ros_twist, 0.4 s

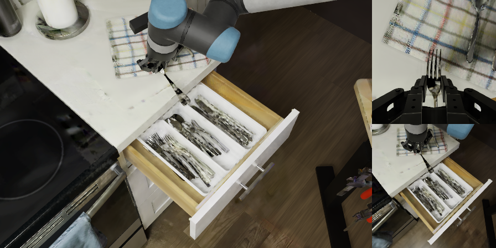R 784 -219 73, 13 -29 -95, -84 -54 5, 20. Camera 715 465 877, 0 -52 -85, -100 1 -1

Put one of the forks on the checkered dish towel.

twist: {linear: {x: 0.090, y: -0.258, z: -0.001}, angular: {x: 0.04, y: -0.07, z: -0.27}}
gripper: {position: 0.000}
